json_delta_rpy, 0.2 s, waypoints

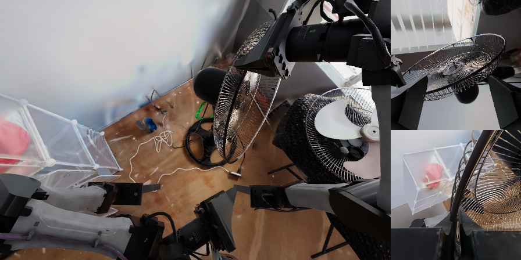R 298 -99 399, 44 66 -60, -16 -61 -78, 2. L 18 -83 241, 47 -86 -18, -12 14 -98, 87. Camera 57 -9 726, 27 2 -96, 2 -100 -2

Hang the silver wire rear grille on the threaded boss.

{"right": {"position": {"x": 9.0, "y": 9.1, "z": -8.8}, "rotation": {"roll": -1.1, "pitch": 0.2, "yaw": -1.1}, "grip": 0.00}, "left": {"position": {"x": 0.0, "y": -0.1, "z": 0.0}, "rotation": {"roll": 0.2, "pitch": 0.2, "yaw": 0.6}}}
